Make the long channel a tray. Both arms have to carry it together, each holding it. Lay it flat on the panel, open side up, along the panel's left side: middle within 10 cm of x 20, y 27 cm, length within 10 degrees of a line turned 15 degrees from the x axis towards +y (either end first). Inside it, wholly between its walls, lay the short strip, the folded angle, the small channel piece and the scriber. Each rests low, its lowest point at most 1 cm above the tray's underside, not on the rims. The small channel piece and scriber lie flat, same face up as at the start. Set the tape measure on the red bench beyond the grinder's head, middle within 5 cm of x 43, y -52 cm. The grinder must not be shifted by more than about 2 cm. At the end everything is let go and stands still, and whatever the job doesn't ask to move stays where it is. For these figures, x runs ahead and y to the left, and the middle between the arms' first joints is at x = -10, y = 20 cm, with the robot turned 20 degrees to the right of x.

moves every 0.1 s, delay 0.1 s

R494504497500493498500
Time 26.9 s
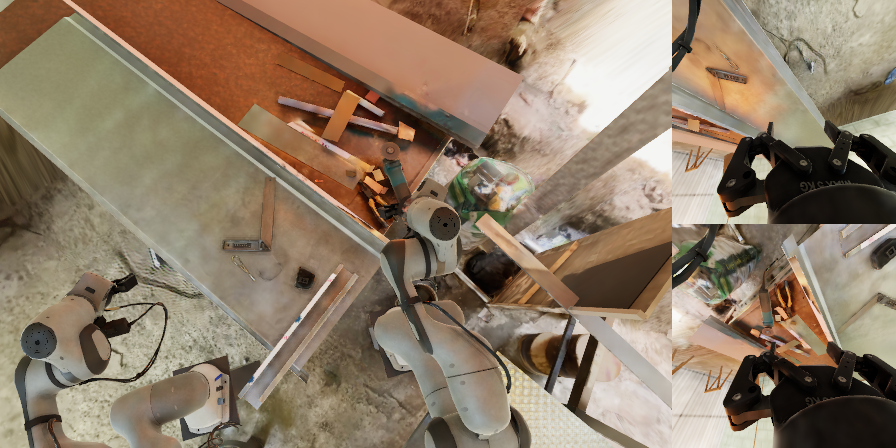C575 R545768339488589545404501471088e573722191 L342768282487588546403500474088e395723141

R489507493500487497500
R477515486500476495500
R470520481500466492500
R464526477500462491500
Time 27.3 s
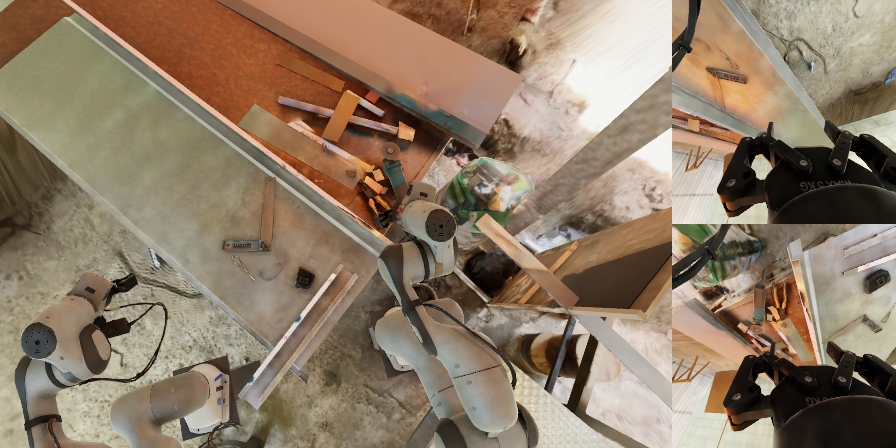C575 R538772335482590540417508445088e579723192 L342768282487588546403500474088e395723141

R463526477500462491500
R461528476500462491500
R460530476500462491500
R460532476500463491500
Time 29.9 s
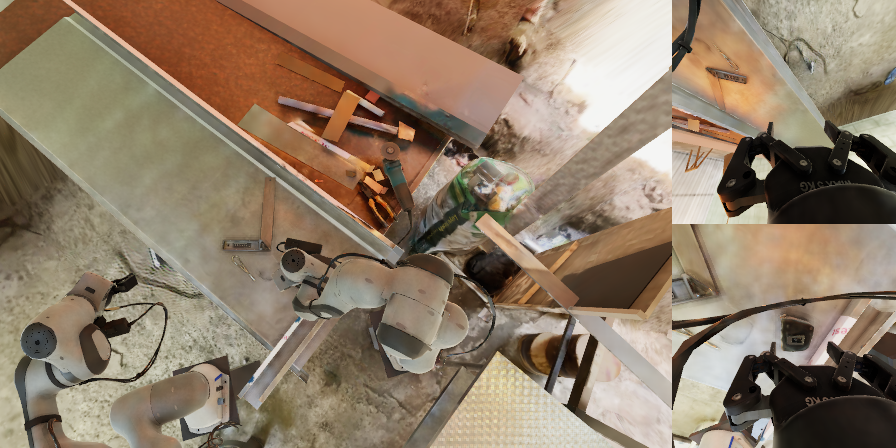C575 R469849292500600500598500478088e538699259 L342768282487588546403500474088e395723141

R498531501
R498526501
R498522501
R498512501
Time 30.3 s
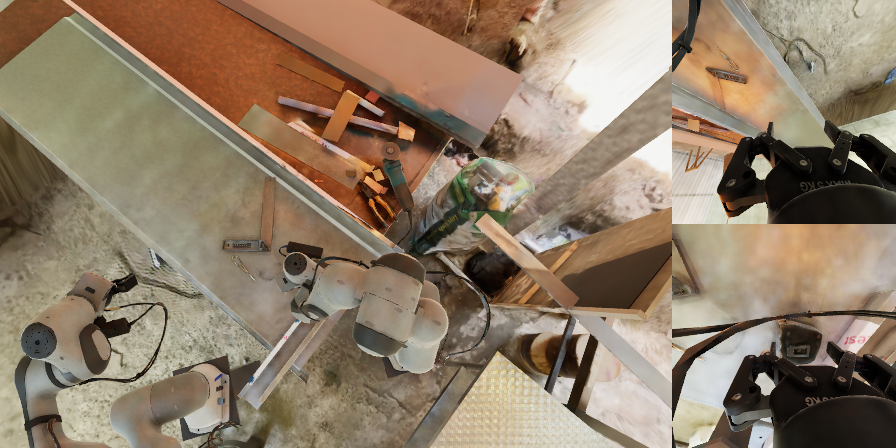C575 R469861292500600500598500478088e526702260 L342768282487588546403500474088e395723141

R498504501
hold
hold
hold
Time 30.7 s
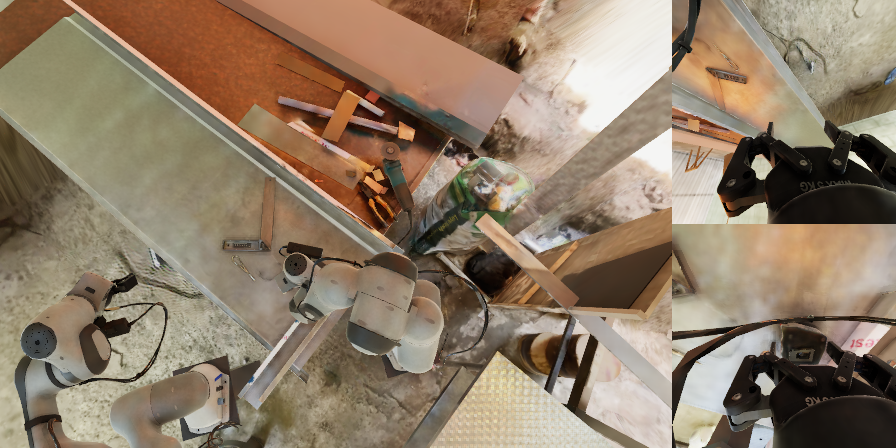C575 R469862292500600500598500478088e523704260 L342768282487588546403500474088e395723141

hold
R500500500500501500460 L500500500500500500460
R500500500500501500460 L500500500500500500460
R500500500500500500460 L500500500500500500460
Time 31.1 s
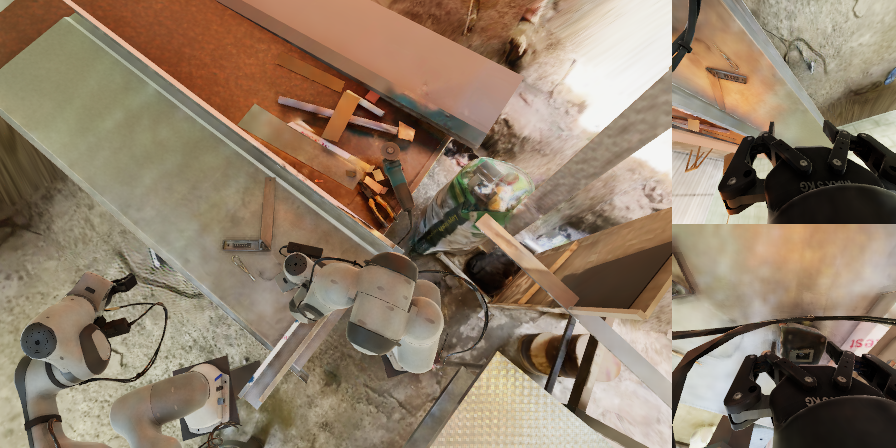C575 R469862292500600500597500478081e524704260 L342768282487588546403500474079e395723141

R500499500500500500460 L500500500500500500460
R501487500500500500460 L500500500500500500463
R501475500500500500460 L500500500500500500473
R505455510500505500460 L500500500500500500482
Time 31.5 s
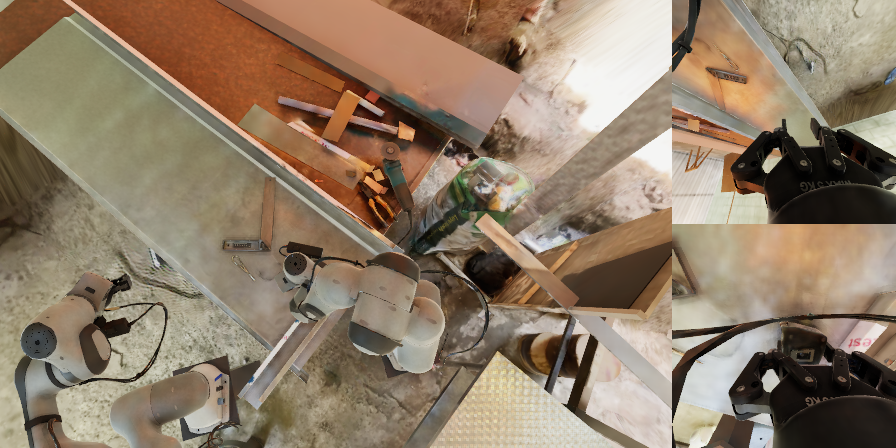C575 R469860292500600500598500478069e527703260 L342768282487588546403500474041e395723141

R510446520500511500490 L500500500500500500492
R518450539500517499490
R523460548500522499490
R524475556500523499490
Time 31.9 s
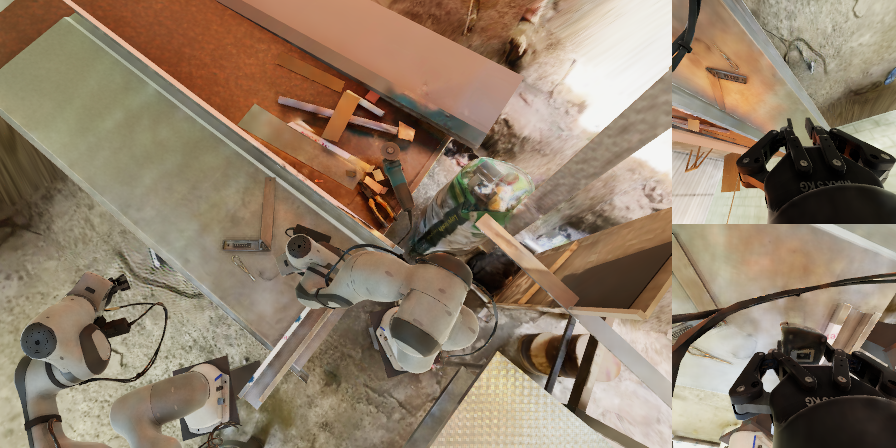C575 R474839304500600499591500458069e548697259 L342768282487588546403500474028e395723141

R524481557499523499490
R525487558499523499490
R524490560499523499490
R523496560500522499490 L509508503498498499500
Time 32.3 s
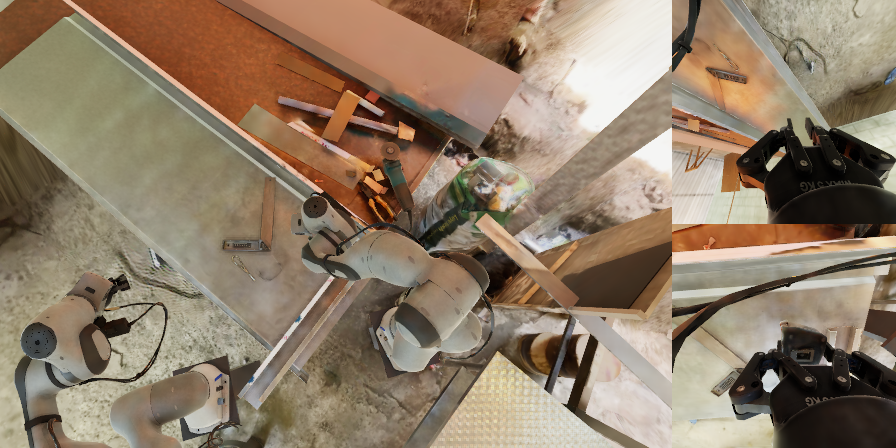C575 R486832329501600498570498428069e552697262 L342768282487588546403500474028e395723141

R524498561499522499490 L517515506496495498500
R524500561499522500490 L531527512493493496500
R524501561499522500490 L537532515492491495500
R523505561500521499490 L540537516492491495500
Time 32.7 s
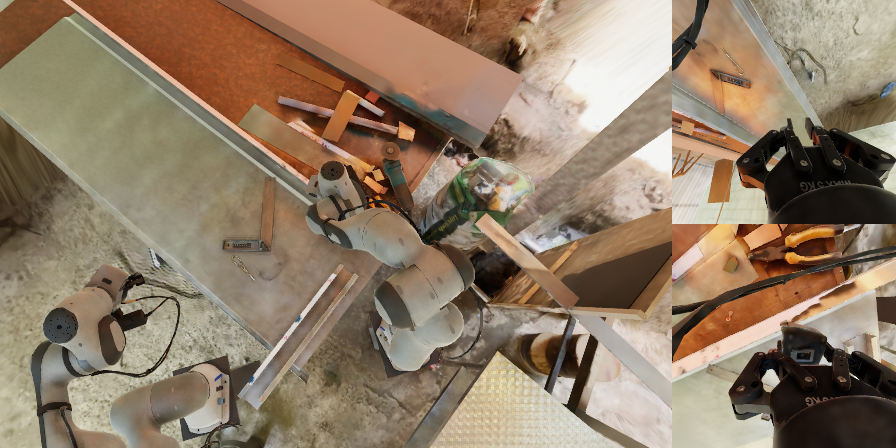C575 R498831355501600497541497409069e543700270 L351777284488592538406502466028e395719145

R523507562499522499490 L539535515493492496500
R523509562499522500490 L538536514494492496500
R524509562499521500490 L539537515494492496500
R524511561499521500490 L538539515493493496500
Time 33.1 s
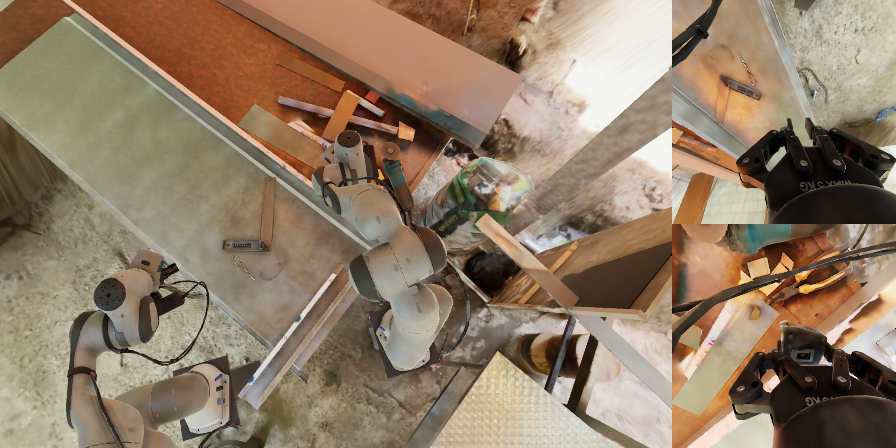C575 R510835380501600496508496400069e532708284 L368793290490596526411503454028e394710156

R521512560499521500490 L537539515493493496500
R521515561499520500490 L536538516494493497500
R522517561499520499490 L537539515494493497500
R522521560499520500490 L536541514494493496500
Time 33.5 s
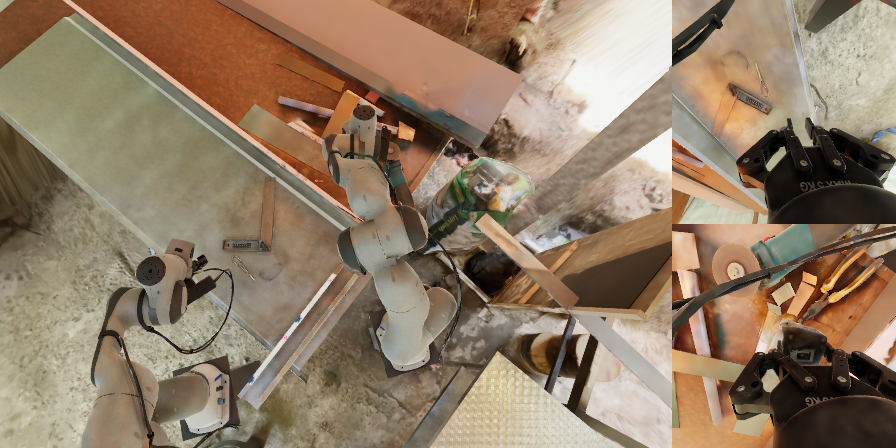C575 R522842405500600495475495403069e527723301 L384810295493599515417502445028e392701175

R521523560500520500490 L534541514494493496500
R519528557500519500490 L531543514495493497500
R518532554499518500490 L530544514495494497500
R511536538499510500490 L527547513495495497500
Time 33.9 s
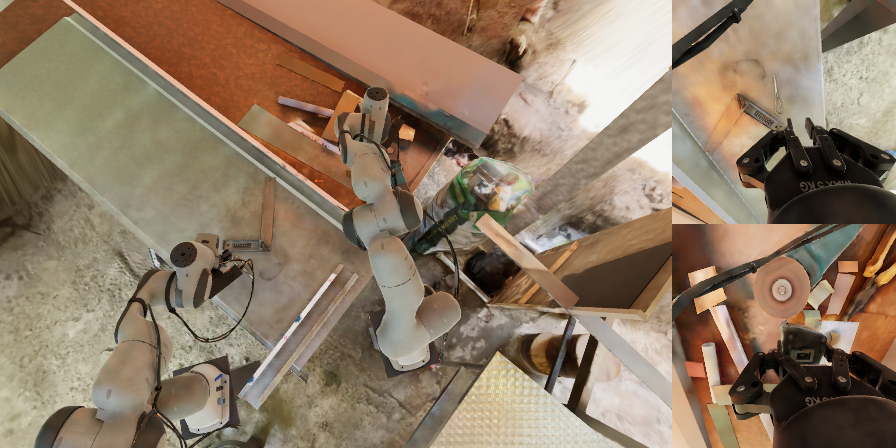C575 R532854429499600495447495415069e530744319 L399828299497600506423501436028e389697199

R506536525 L524548512496495497500
R498528511 L518548509498496499500
R496522505 L513547507
R498512502 L505536505
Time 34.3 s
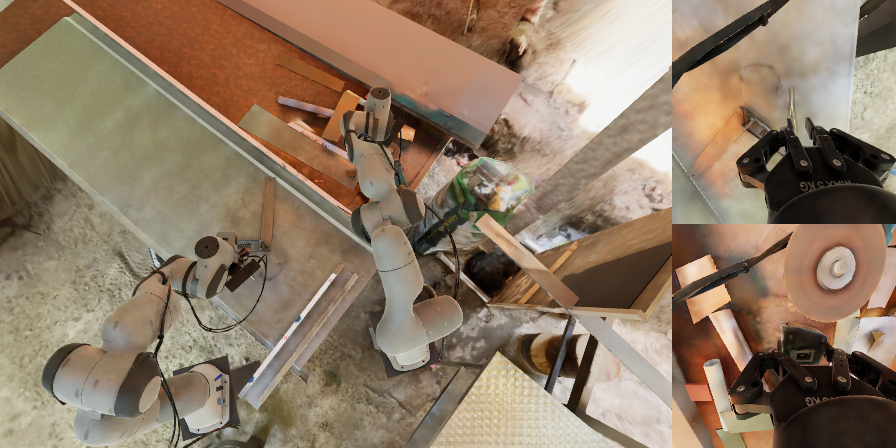C575 R535869437499600494443494418069e536763327 L408849303500600500427500431028e383700225

R498506502 L501527504
R498500502 L499510502
R498499502 L500502501
R498499502 L500498501
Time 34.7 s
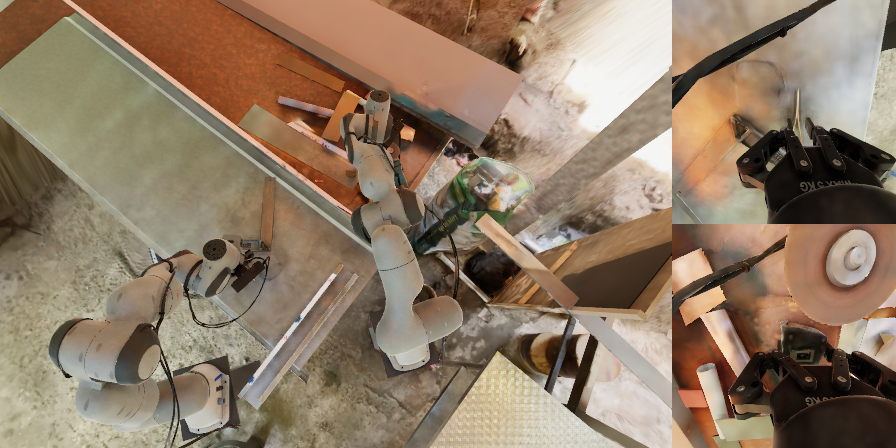C575 R535871437498600494443494418069e536765327 L409858303500600500427500431028e379705237

R498499502
R498499502
R499499502
hold
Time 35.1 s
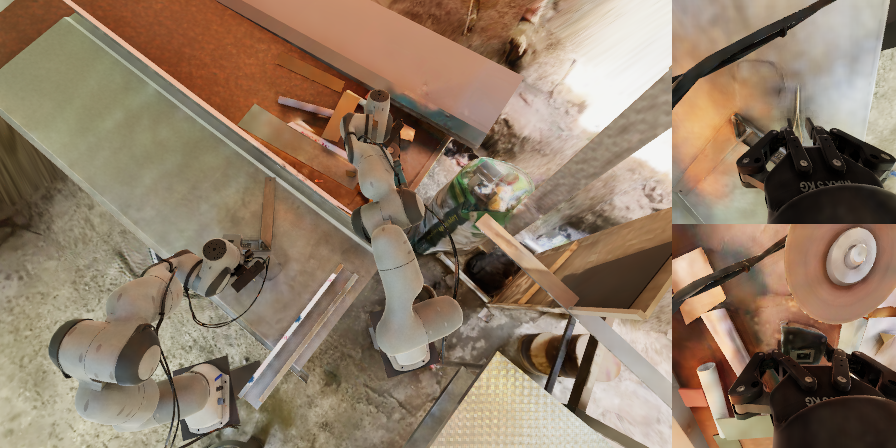C575 R535871437498600494443494418069e536765327 L409858304500600501427500431028e380704236

hold
hold
hold
R500500500500500500514
R500500500500500500508
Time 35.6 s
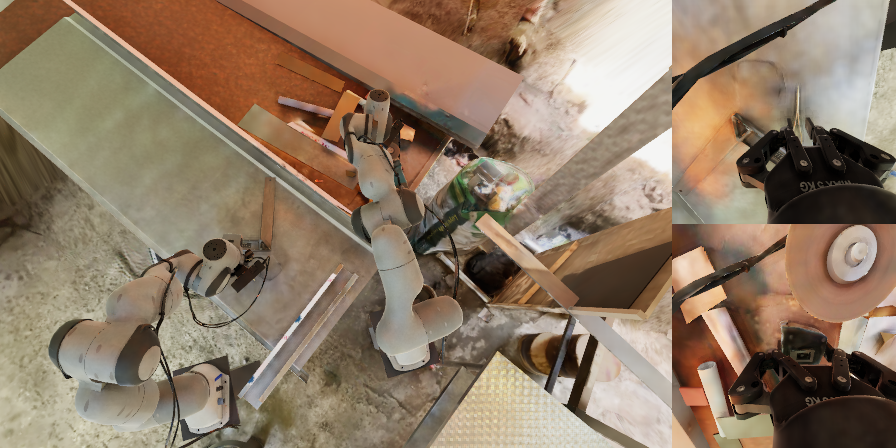C575 R535871437499600494443494418069e536766327 L409858304500600501427500431028e380704236

R500498500500500500508
R500497500
R500489499
R500480498
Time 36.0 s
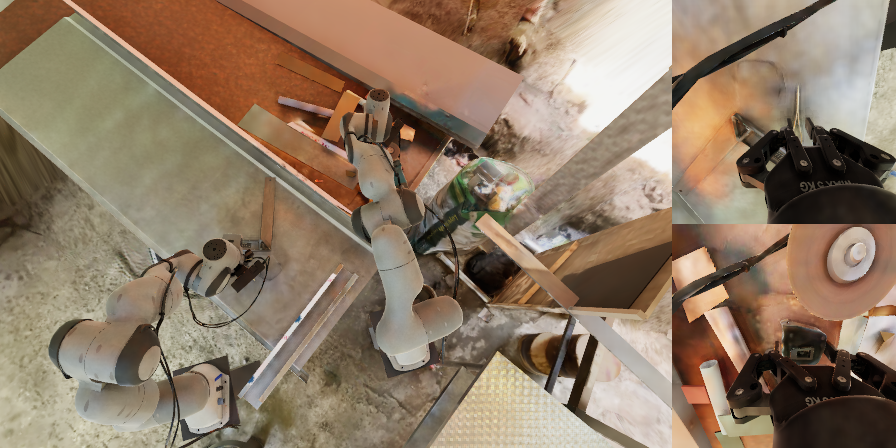C575 R535870438499600495443495418077e536764327 L409858304500600501427500431028e380704236

R502469490500493498500
R504466481499485496500
R505463467499476494500
R509461459499470493500
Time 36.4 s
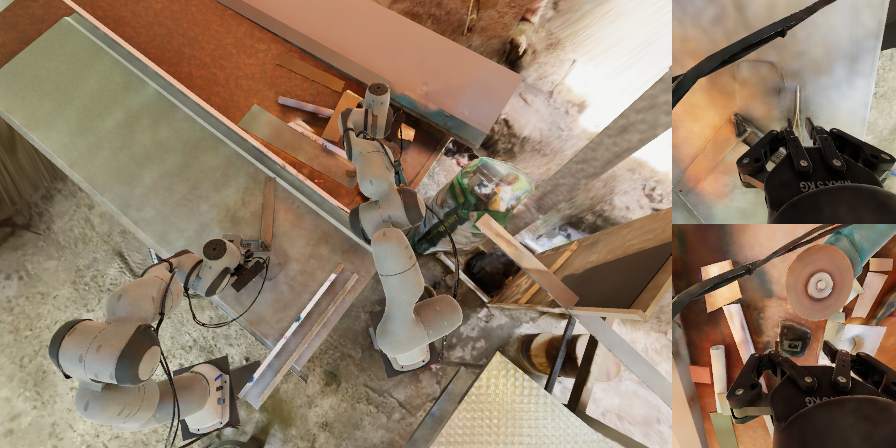C575 R536857434504600494457496410077e534752323 L409858304500600501427500431028e380704236

R512462452500468493500
R513464450500467493500
R514477448500465492500
R514487447499464491500
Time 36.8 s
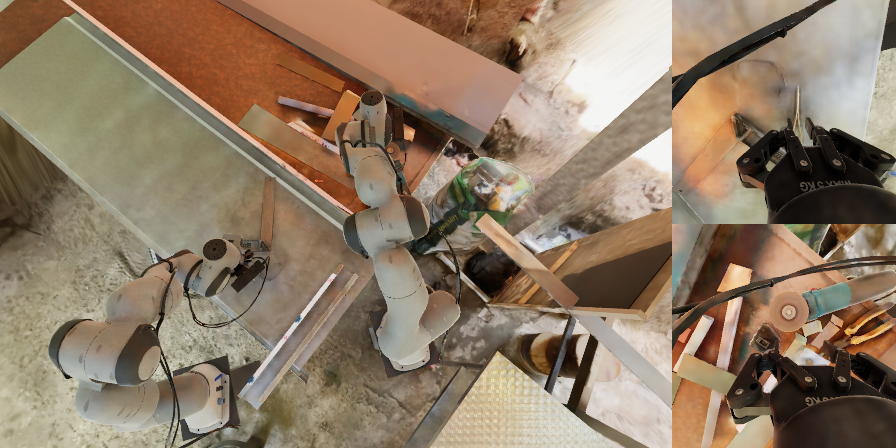C575 R541840415517599498506497400077e530728308 L409858304500600501427500431028e380704236

R509518463500478495500
R505542481501492498500
R504555497
R498551500
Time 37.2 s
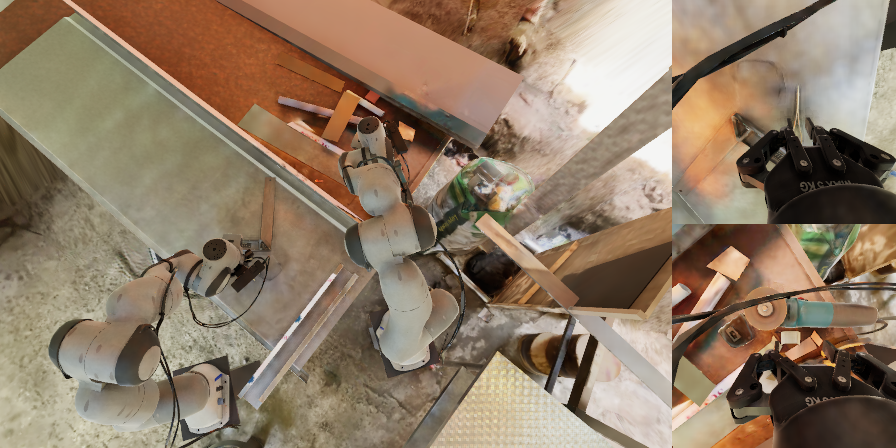C575 R545849402524597504533496406077e531720301 L409858304500600501427500431028e380704236

R496534500
R499526500
R499514500
R499505499
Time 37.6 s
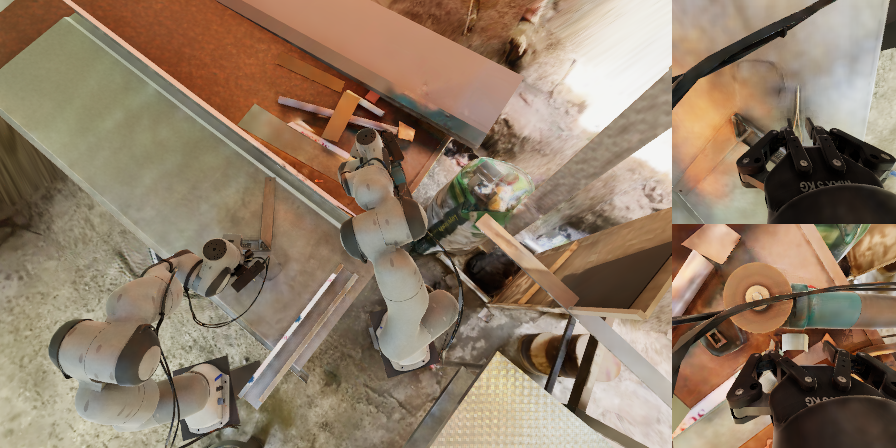C575 R544863403524597504533496406077e528727307 L409858304500600501427500431028e380704236

R498498499
R499499497
R499501497
R499501497
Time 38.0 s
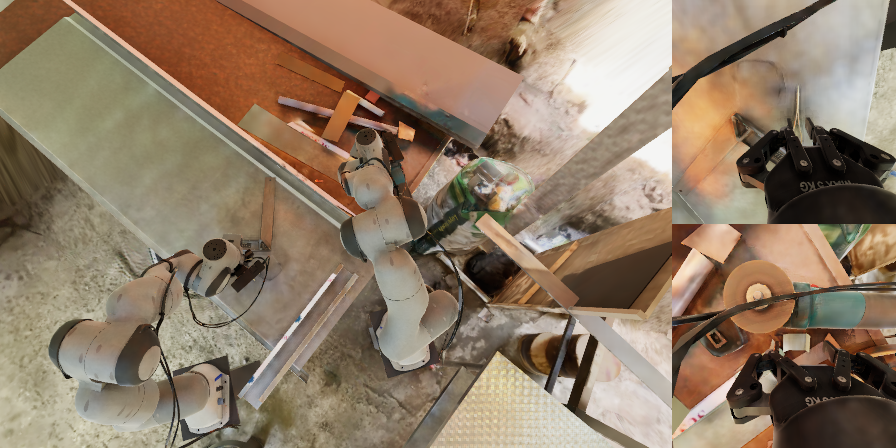C575 R544864403524597504533496406077e528728308 L409858304500600501427500431028e380704236

R499501499
hold
hold
R500502500499500502460
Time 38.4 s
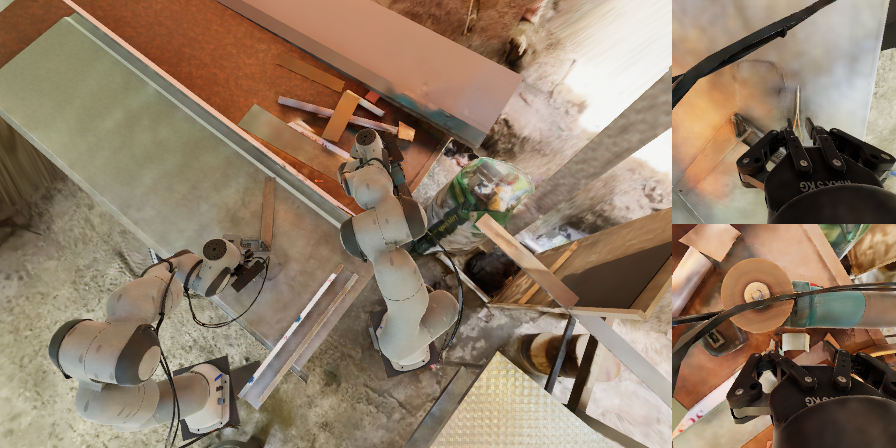C575 R544864403524597504533496406077e528728308 L409858304500600501427500431028e380704236

R499503500499500502460
R500504501499500502460
R498504502499500502460
R498505502499500503460
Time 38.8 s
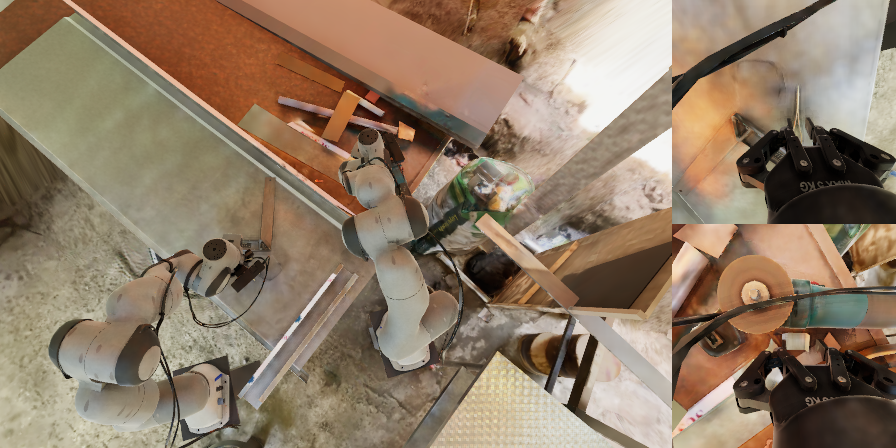C575 R544865402521598503533496406051e530728308 L409858304500600501427500431028e380704236

R500505502499500503468
R500507502499500501479
R499508502499500500488
R499506502
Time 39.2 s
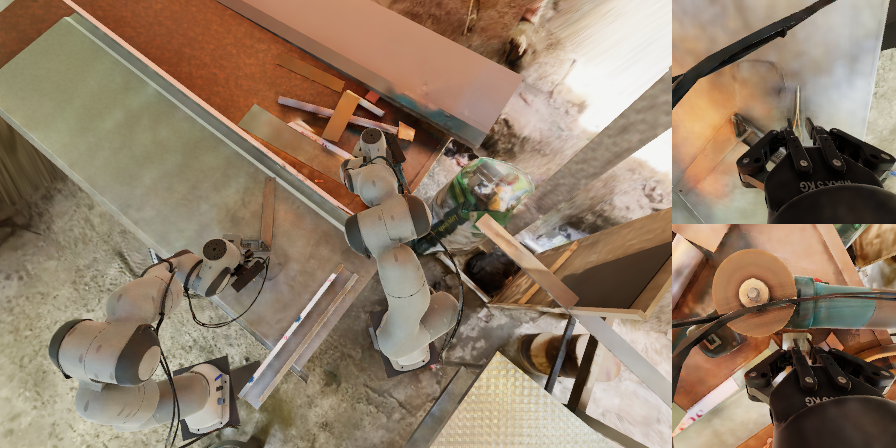C575 R544867403518598502534496406016e531729310 L409858304500600501427500431028e380704236

R500504501
R500503501
R500505500
R500506501
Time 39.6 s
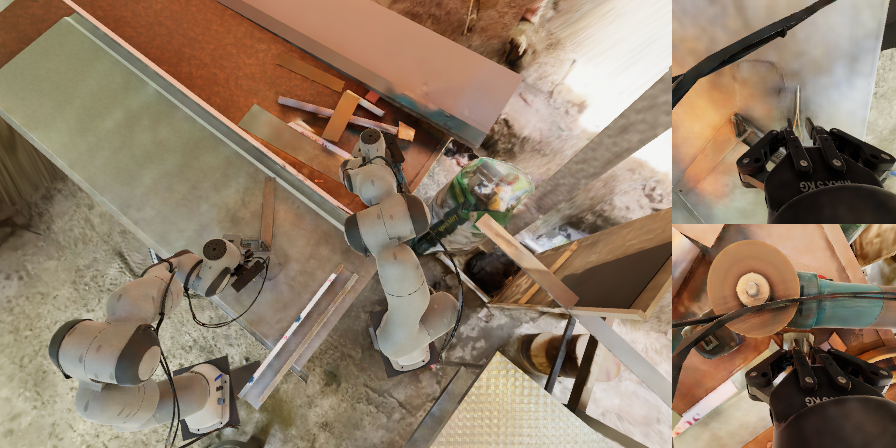C575 R543868403518598501533495406014e531730311 L409858304500600501427500431028e380704236

R500505502
R500506501
R500500500
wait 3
R501502499
R502503498
R505503496
R507503494
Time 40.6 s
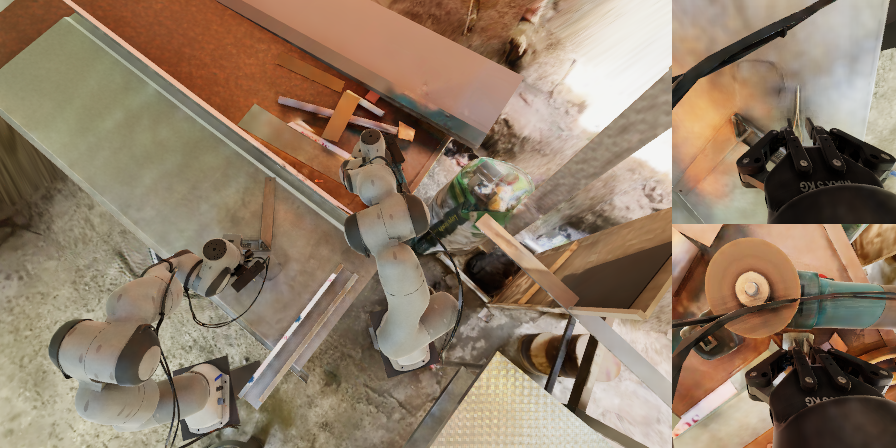C575 R544869403518598502533495406014e531730311 L409858304500600501427500431028e380704236

R509503492
R509503492
R509503493
R508503494
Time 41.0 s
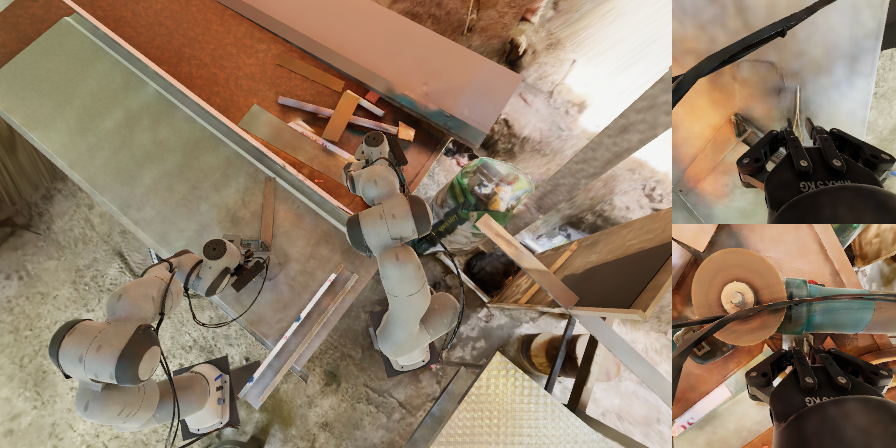C575 R546869400518598502533496406014e532729310 L409858304500600501427500431028e380704236

R505503496
R502503497
R501498498
R501492498
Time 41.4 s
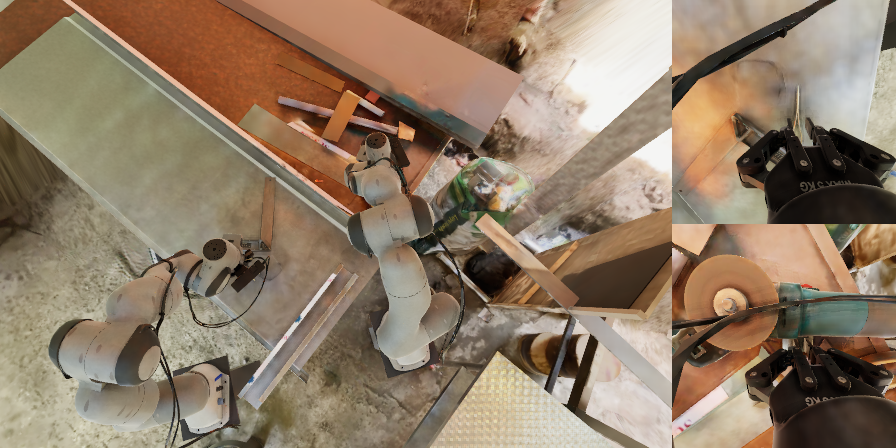C575 R548869399518598502533496406014e533728310 L409858304500600501427500431028e380704236

R499484501
R497479504
R497487502
R500497500
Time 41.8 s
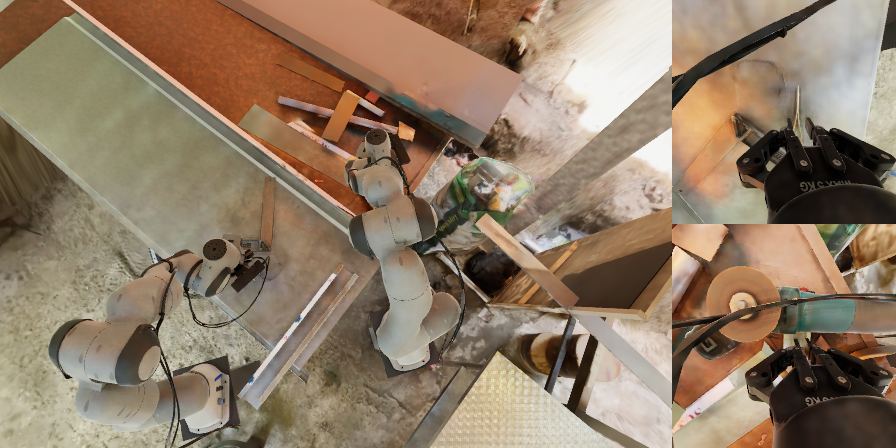C575 R547863400517598501533495406014e534725307 L409858304500600501427500431028e380704236

R502503500
R502501502
hold
hold
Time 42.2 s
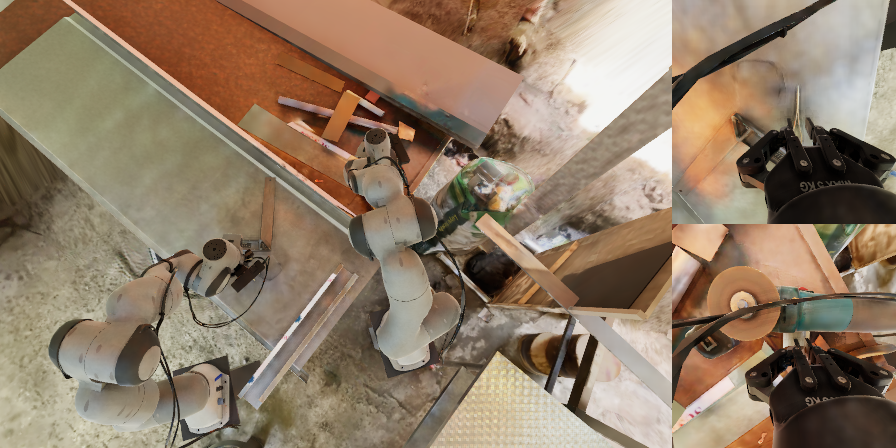C575 R547862400518598501533495406014e534725307 L409858304500600501427500431028e380704236

hold
hold
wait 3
R499503500495500503540 L499503500
R498506500491501506540 L499505500
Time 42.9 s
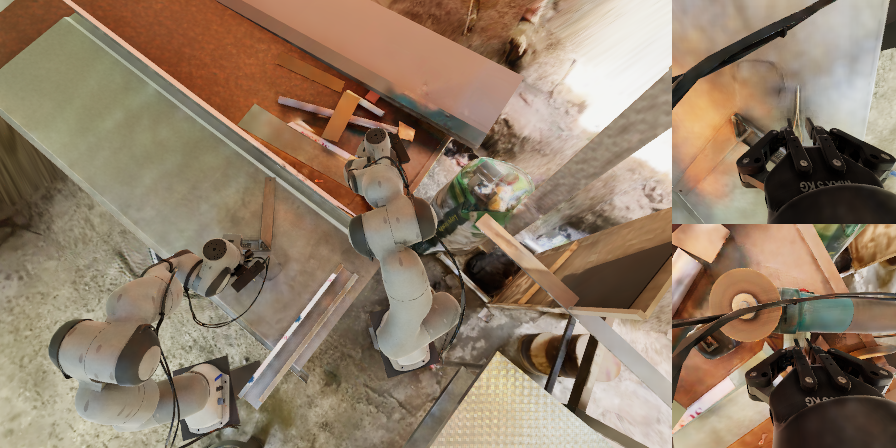C575 R547863400518598500533494406016e534725308 L409858304500600500427500431028e380704236

R498506503490501508540 L499506500
R499506503494500505540 L500507500
R496507500496500503530 L500507501500499500500
R496507499497500502521 L501507501
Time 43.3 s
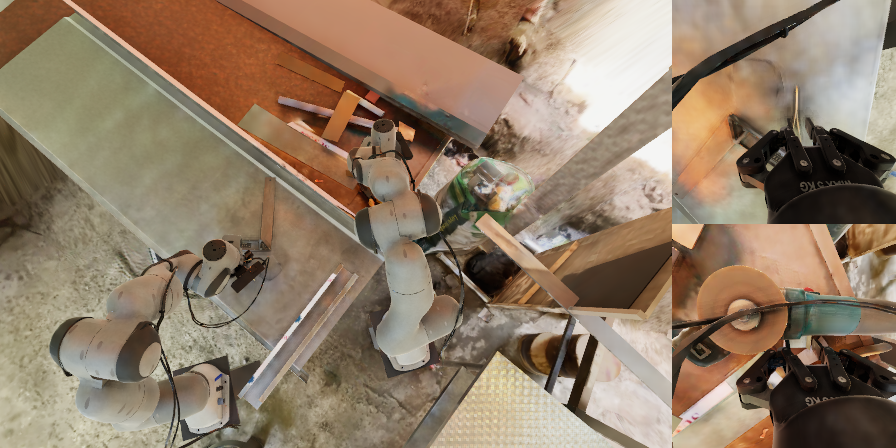C575 R547865400511599489533486407049e538729312 L408860303500600500428500431028e379705238

R499506501498500502512 L501506502
R500506501 L500506502
R498506500 L500505501
R497506500 L501506501
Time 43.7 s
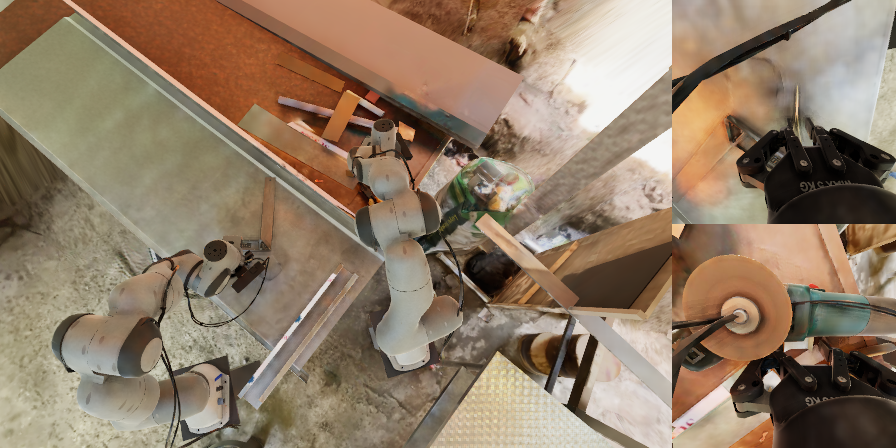C575 R547868400509599487533485407065e538731314 L408862303500600500428500431028e379706240

R499505501 L501506502
R499505501 L501505502
R499505501 L501502502
R499504500
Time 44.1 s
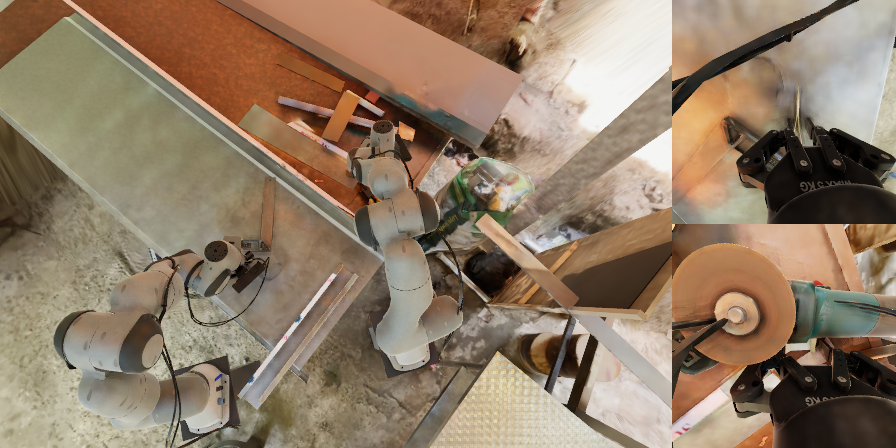C575 R547870400510599487533485407065e538732315 L408863303500600500428500431028e379707241

R499504500
R499505500
R499507500
R500500500 L500500500
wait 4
R499500500500500500460 L500502500500500500472
R499500500500500500460 L500503500500500500472
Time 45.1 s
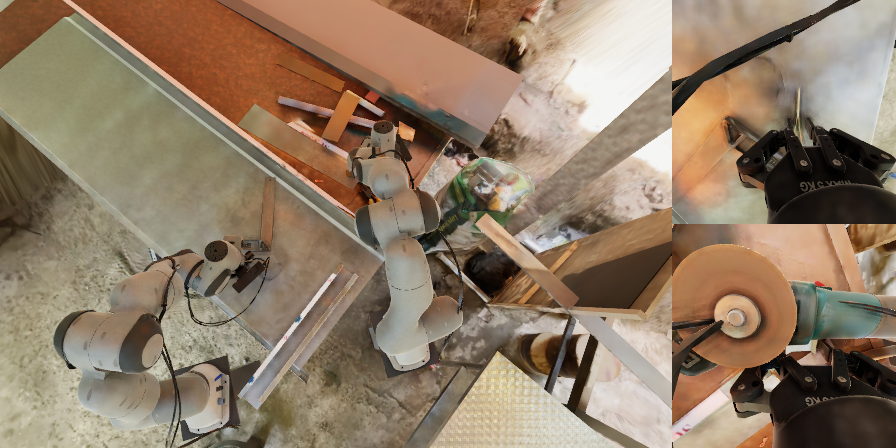C575 R547870400509599487533485407064e538733315 L408863303500600500428500431026e379707241

R500500499500500500460 L500503500500500500476
R501501498499500499460 L499504498499500500485
R498496496499500499460 L499503498499500500490
R496491495500500499460 L499503498499500500490
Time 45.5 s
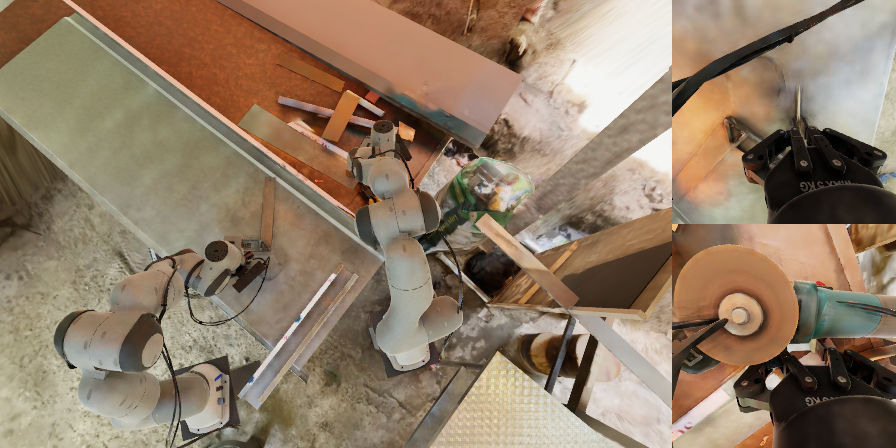C575 R546870400509599487533485407053e538732314 L408863304500600501428501431010e379707241

R496476496 L501491494499502500490
R499464498 L503479491499504500490
R495452486500504500490 L515469471500517500490
R490450474501508500490 L525469453500529501490
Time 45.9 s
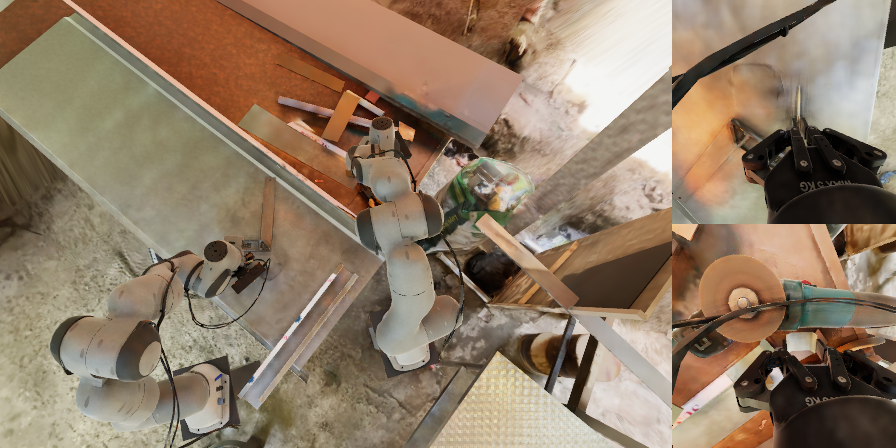C575 R545860398509599487532485407053e539725309 L410858301500600500422500437010e381704235

R482455460502511499490 L532477440500530500490
R480462452502512499490 L530480443500529500490
R479473447501512499490 L530485442500529499490
R478477447502513499490 L532487441500529499490
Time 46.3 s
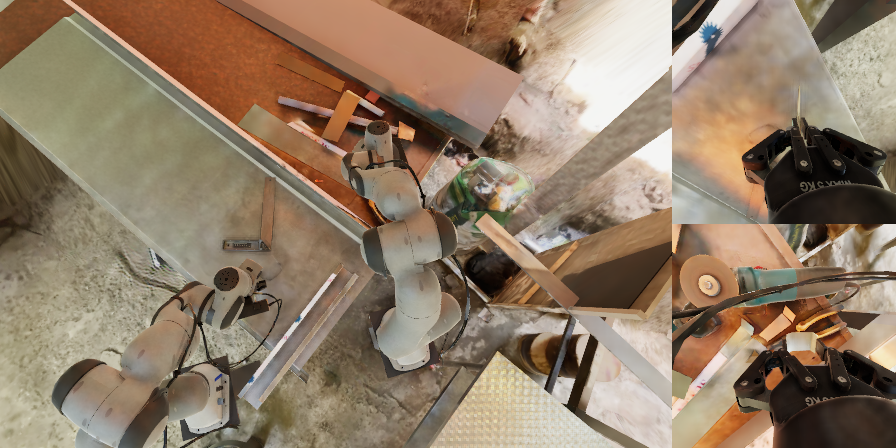C575 R537842381508599487516486402053e541710292 L423849278499600501402499479010e391697209

R478481446503513499490 L530489441500528499490
R477484445503513499490 L529491441499528500490
R477487444502513499490 L529494441500528499490
R476489445502512499490 L529496440500528499490
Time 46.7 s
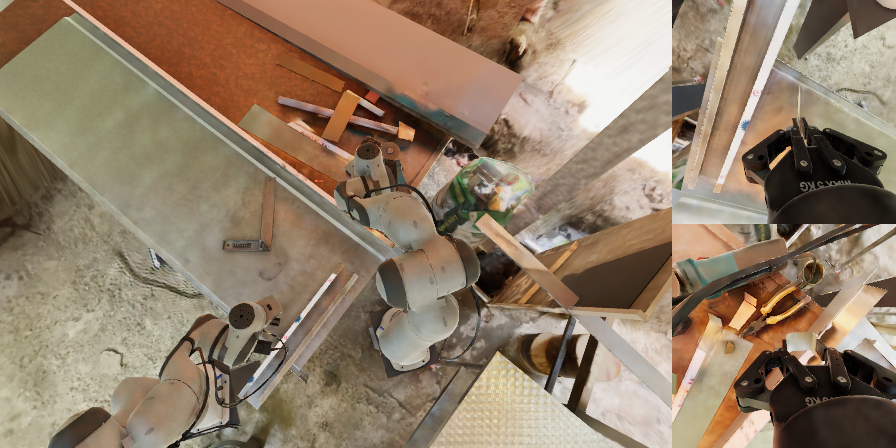C575 R526835357506599487496488401053e549700273 L436845252499600500403499523010e390698185

R475492445503512499490 L527501440500528499490
R476494444503513500490 L526505442499528499490
R476497444502513500490 L519512460499517499490
R475498444502512500490 L511518476500506499490e516497515
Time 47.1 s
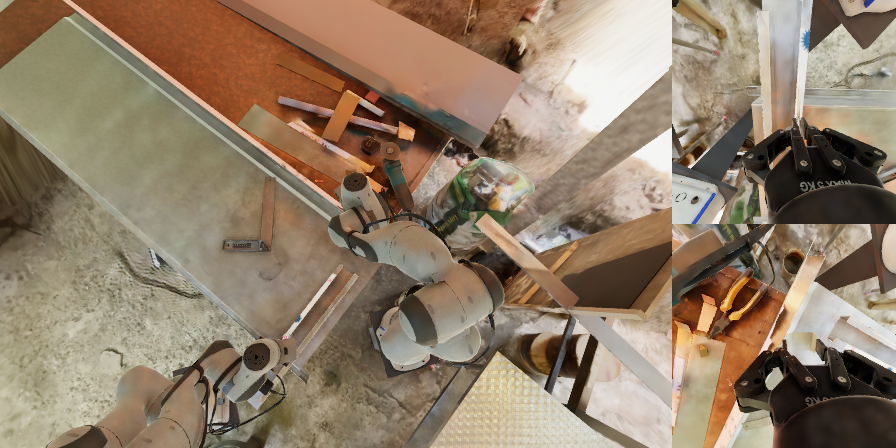C575 R516832333505599489477490403053e558696257 L447846228500600500420500560010e383699177

R473500444502512500490 L505512492e515498511
R473501444502513500490 L503503497
R474504444502513500490 L501497501
R474507444502512500490
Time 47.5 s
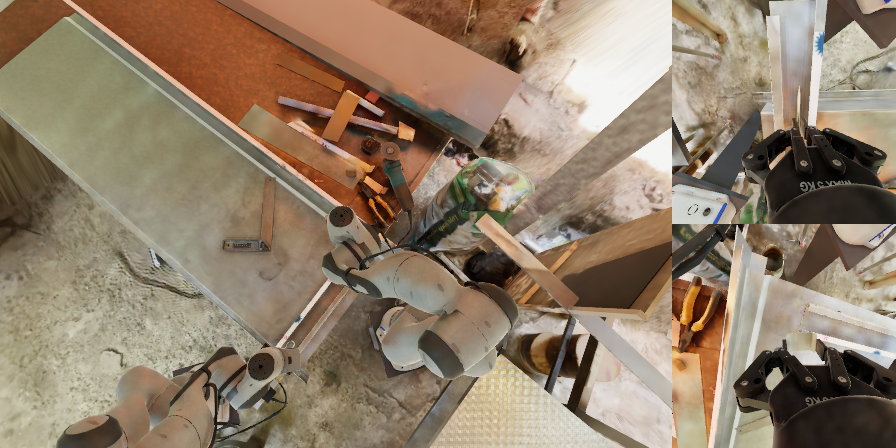C575 R505833309505599490459493409053e565696245 L449850224501600500422500563010e387698181

R474511444502512500490
R474513446502512500490
R475520450502511500490
R477527453502510501490
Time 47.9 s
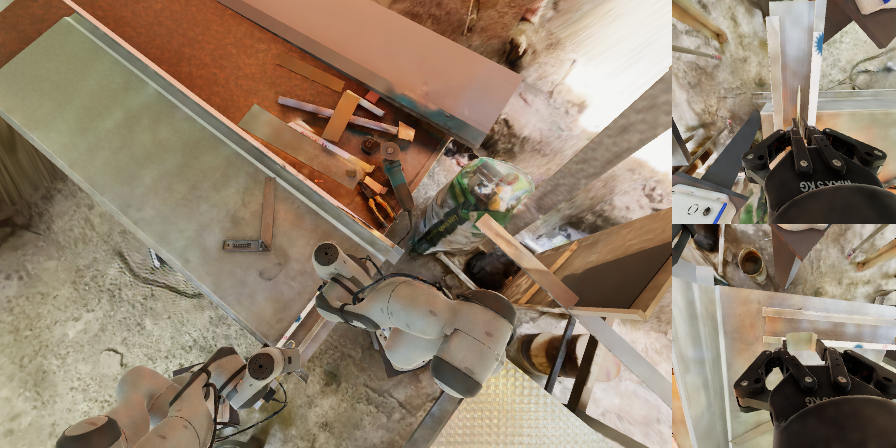C575 R494838286504600492443496418053e566697241 L449850224501600500422500563010e387698180

R484529471501506501490
R490526486
R495512498 Le502502494
R496503499 Le502502494
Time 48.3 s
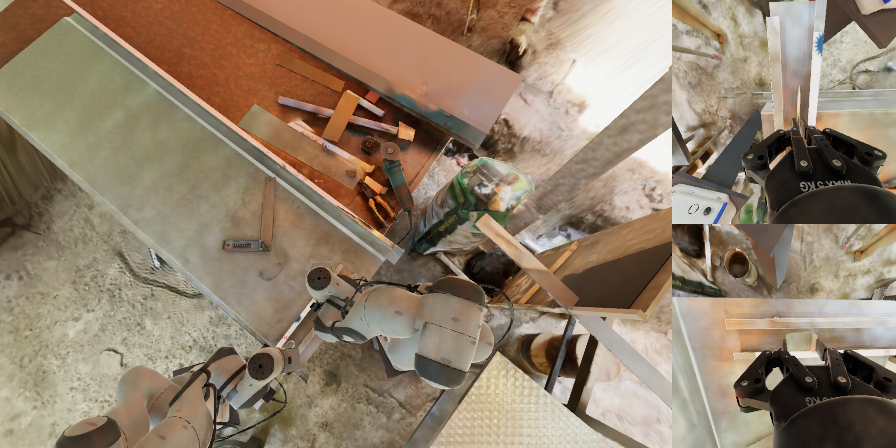C575 R490850275504600493437497422053e555696246 L449850224501600500422501563010e386698180

R497496500
R499498500
hold
hold
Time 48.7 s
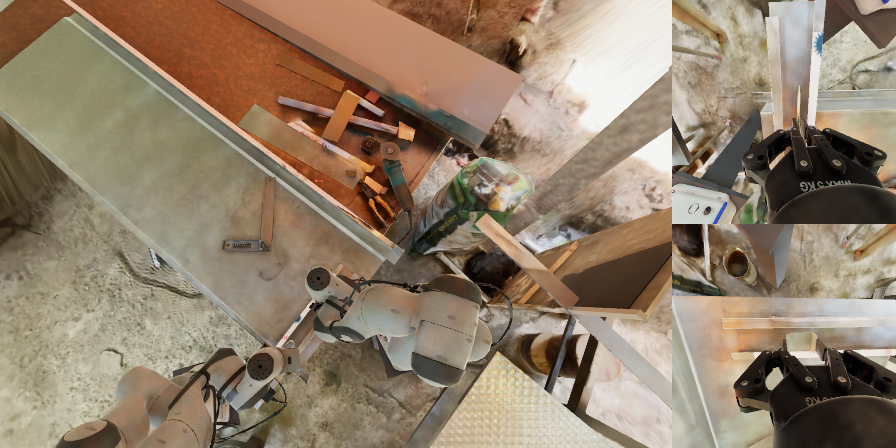C575 R489850275504600493438497422053e554696246 L449850224501600500422500563010e386699178

hold
hold
hold
hold
